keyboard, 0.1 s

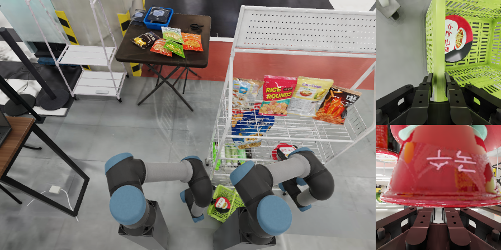R 739 1326 719, 0 27 96, -100 0 0, 9. L 209 1661 409, 34 93 -17, 83 -38 -41, 17. Camera 1849, 2 83 56, 100 -2 0

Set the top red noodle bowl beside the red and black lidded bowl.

R> s1 L> x17
